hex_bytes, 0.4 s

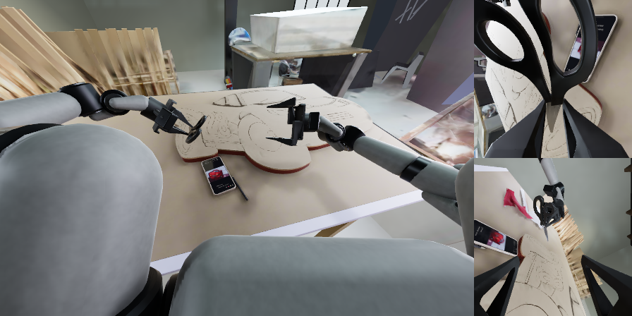R 103 255 396, -100 1 1, 0 -82 58, 89. L -153 291 405, 68 71 15, -52 63 -58, 23. Base. Camera 442, 1 72 69, 100 -1 0

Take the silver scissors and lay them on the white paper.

8637E97B78167FE7F000248FA8262048358592DFFF800800800
